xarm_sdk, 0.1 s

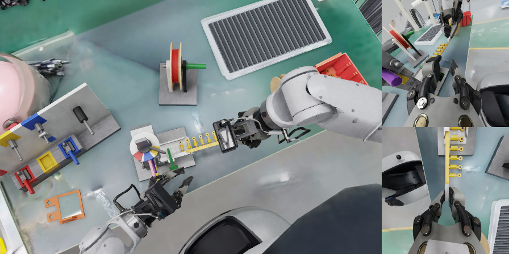R 298 -198 87, 18 46 -87, 93 -36 0, 9. L 300 -40 97, 11 -98 -14, -96 -7 -26, 20. Camera 224 2 891, 20 -16 -97, -62 -78 0
right.set_servo_cartesian([298.0, -197.8, 86.8, -180.0, -29.5, 68.7])
right.set_gripper_position(62)
left.set_servo_cartesian([299.9, -39.8, 97.1, -117.8, -73.1, -147.1])
left.set_gripper_position(139)

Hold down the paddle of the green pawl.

right.set_servo_cartesian([302.4, -192.4, 87.8, -180.3, -29.7, 68.7])
right.set_gripper_position(0)
left.set_servo_cartesian([299.8, -39.8, 96.9, -118.0, -73.1, -146.9])
left.set_gripper_position(141)
